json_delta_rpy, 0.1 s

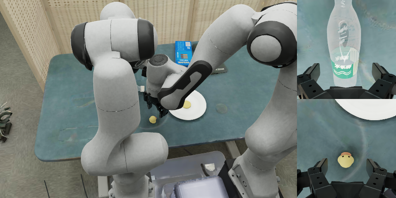R 326 95 78, 1 1 -100, -80 -61 -2, 64. L 532 230 84, 10 42 -90, -97 23 0, 85. Camera -332 233 1033, 61 -10 -79, -16 -99 0

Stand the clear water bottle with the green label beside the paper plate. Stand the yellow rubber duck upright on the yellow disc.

{"right": {"position": {"x": -0.5, "y": 1.4, "z": -2.1}, "rotation": {"roll": -0.1, "pitch": 0.1, "yaw": -0.1}}, "left": {"position": {"x": -0.2, "y": -0.3, "z": -0.3}}}
